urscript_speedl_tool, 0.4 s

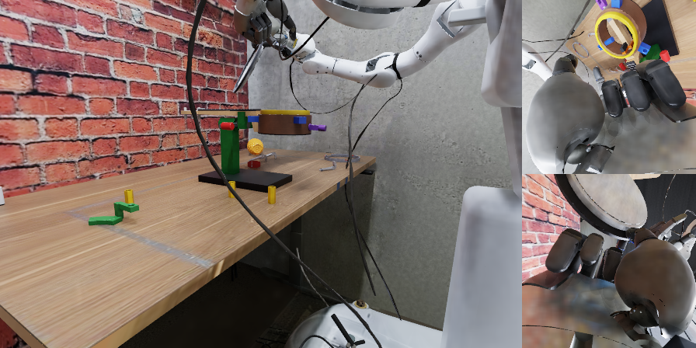R -1 -202 975, -32 69 -65, 85 52 13, 3, tips -57 -156 223, -56 -166 222, -30 -140 134, -6 -137 139, 10 -146 127. L 64 -164 806, 67 69 27, -66 39 64, 32, tips -61 150 218, -59 191 219, -28 153 120, -7 157 116, 12 161 110. Camera 242, 0 22 98, 100 0 0

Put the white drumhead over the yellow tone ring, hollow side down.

speedl(in_tool([0.008, -0.004, 0.009, -0.15, -0.45, 0.52]), a=5) # right
rq_move(255) # right
set_thumb([0.000, 0.000, 0.000]) # right
set_index([0.000, 0.000, 0.000]) # right
set_middle([0.000, 0.000, 0.000]) # right
set_ring([0.000, 0.000, 0.000]) # right
set_little([0.000, 0.000, 0.000]) # right
speedl(in_tool([0.000, 0.000, 0.000, 0.00, 0.00, 0.00]), a=5) # left
rq_move(161) # left
set_thumb([0.000, 0.000, 0.000]) # left
set_index([0.000, 0.000, 0.000]) # left
set_middle([0.000, 0.000, 0.000]) # left
set_ring([0.000, 0.000, 0.000]) # left
set_little([0.000, 0.000, 0.000]) # left
